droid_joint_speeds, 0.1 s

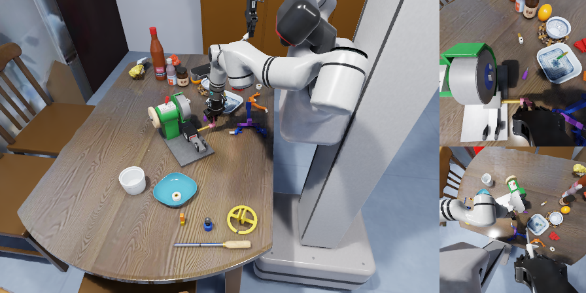R joints 55 27 -95 -104 -48 -110 218, 197 -254 396, -2 9 -100, 30 -95 -9, 16. L joints -102 -125 138 32 101 63 -199, 321 -145 78, 13 -16 -98, -78 -63 0, 16. Camera 158 725 807, 11 -70 -71, -99 -15 -1

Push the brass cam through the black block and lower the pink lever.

[0.00, 0.00, 0.00, 0.00, 0.00, 0.00, 0.00, 1.00, 0.02, 0.02, -0.01, -0.05, -0.02, -0.01, 0.07, 1.00]
